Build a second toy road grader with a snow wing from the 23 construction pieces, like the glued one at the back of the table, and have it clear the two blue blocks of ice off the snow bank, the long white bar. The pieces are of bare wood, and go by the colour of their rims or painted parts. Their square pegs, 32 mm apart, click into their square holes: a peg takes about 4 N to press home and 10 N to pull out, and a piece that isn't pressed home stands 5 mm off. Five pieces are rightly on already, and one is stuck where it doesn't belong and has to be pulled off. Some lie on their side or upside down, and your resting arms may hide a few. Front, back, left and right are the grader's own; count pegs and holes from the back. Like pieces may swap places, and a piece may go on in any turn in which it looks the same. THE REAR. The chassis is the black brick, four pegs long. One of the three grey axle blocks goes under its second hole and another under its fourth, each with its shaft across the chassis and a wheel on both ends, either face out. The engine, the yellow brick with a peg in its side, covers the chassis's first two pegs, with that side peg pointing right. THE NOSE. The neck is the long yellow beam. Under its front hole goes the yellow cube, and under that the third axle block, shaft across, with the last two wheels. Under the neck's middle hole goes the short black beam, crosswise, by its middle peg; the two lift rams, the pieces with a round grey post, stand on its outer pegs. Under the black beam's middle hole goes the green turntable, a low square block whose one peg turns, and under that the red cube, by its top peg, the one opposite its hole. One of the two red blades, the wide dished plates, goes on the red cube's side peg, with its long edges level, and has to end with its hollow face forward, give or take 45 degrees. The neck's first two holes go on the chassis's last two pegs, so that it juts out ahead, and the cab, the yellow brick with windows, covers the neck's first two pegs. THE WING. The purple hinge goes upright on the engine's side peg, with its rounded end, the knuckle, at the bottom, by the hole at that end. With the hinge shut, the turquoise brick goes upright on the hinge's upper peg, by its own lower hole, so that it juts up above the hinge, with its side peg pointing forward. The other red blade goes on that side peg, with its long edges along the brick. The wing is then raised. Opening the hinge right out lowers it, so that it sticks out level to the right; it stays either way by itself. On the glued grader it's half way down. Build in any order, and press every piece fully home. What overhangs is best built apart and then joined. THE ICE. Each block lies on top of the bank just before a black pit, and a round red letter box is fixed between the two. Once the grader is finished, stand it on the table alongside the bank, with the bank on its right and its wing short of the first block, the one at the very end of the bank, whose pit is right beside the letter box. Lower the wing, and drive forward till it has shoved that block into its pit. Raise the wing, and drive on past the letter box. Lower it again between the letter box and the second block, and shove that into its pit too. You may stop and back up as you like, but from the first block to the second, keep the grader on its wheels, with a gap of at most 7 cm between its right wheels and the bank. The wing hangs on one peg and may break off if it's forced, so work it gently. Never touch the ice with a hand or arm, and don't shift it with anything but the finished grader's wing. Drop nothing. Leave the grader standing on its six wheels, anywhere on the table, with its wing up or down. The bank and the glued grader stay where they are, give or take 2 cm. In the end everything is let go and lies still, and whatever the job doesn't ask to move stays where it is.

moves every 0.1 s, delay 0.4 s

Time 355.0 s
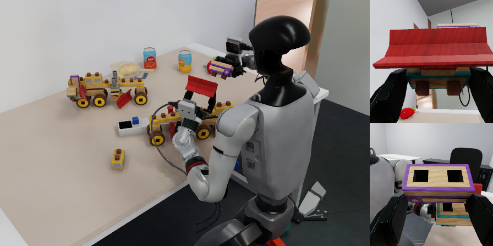C533 R525623506456490411411493545063e588643535 L515632505537431562589506454063e515672435

R498505503502502497490
R498505501
R498506501
R497506501
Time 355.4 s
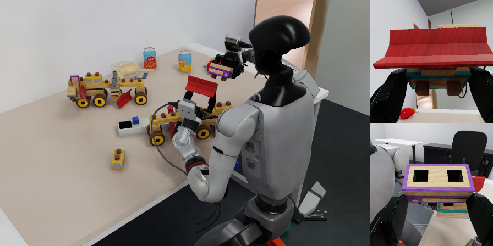C533 R525624506455504411411494544063e587639537 L516632505537431562589506454063e515672435

R497506501
R497504501
R498503502
R498503502
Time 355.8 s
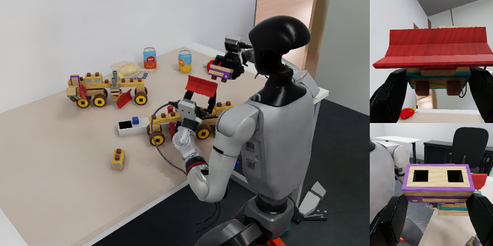C533 R526625505456505411410495544063e588638537 L516632505537430562589506454063e515672435

R498503502
R498503502
R498502502
R499501502
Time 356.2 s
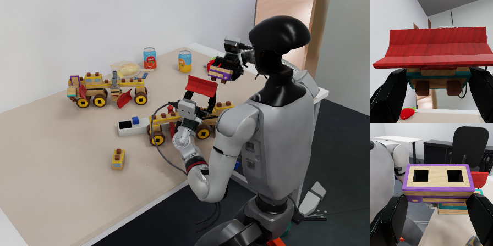C533 R525626505456506411410495544063e588639537 L516632505537430562589506454063e515672435

R499500502
hold
hold
hold
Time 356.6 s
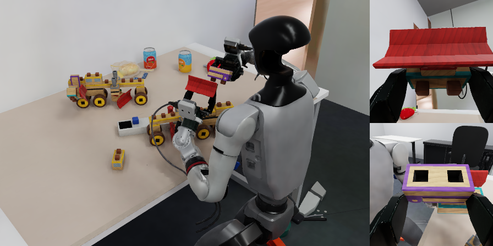C533 R525626505455506411411495545063e588639537 L516632505537430562589506454063e515672435

hold
R500501500
R500502499
R500502499
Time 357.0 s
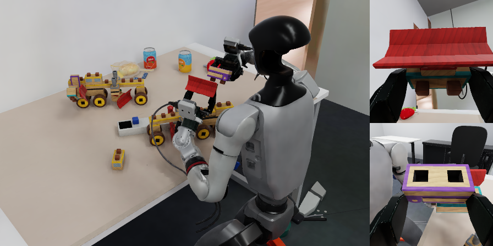C533 R525627506454506411411495545063e588639537 L516632505537430562589506454063e515672435

R500502499
R499502498
R499503498
R500503498
R500503498
R500503498
R500503498
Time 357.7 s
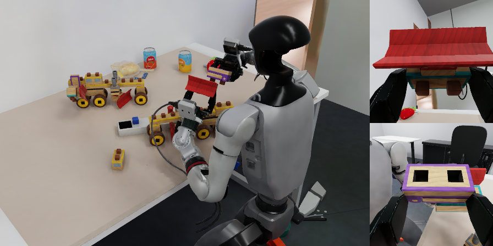C533 R525627505454506411411495546063e588639536 L516632505537430562589506454063e515672435

R500504498
R500504498
R499504498
R499503498
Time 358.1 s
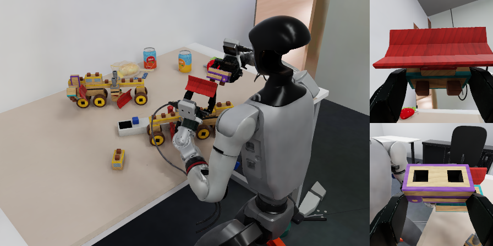C533 R524628505454505411411495545063e587640536 L516632505537431562588506454063e515672435

R500503498e503497501
R500502499e503496501
hold
hold
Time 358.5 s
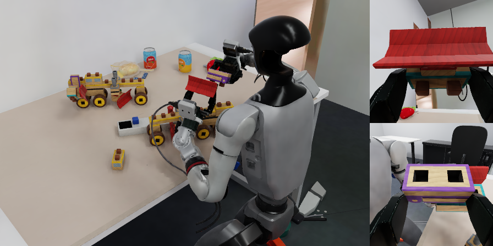C533 R524628505455505411411495545063e588640536 L516632505537431562588506454063e515672435

hold
hold
R500503499 L500499500
R500504498 L500498500
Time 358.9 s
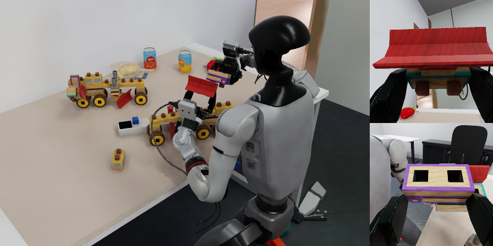C533 R524629505454506411411494545063e588640536 L516632505537431562589506454063e515672435

R500505498501499499490 L501498500501500500490
R500506497 L501497499
R500507497501499498490 L501497499
R500506498 L501497500502501501490
